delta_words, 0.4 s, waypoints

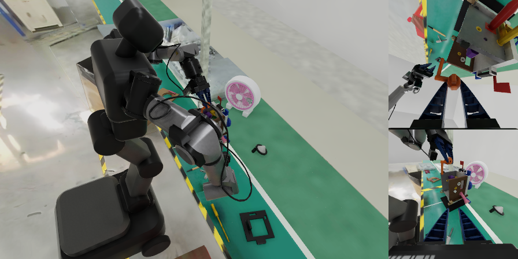R 105 884 716, -3 34 94, 100 -2 4, 23. L 81 803 932, 38 71 -59, 60 29 75, 27. Camera 1081, 1 73 69, 100 -1 0

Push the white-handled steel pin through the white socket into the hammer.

R right 0 tipaway 0 open 1 L right 23 down 18 near 13 tipaway 15 cw 17 tipright 4 close 27
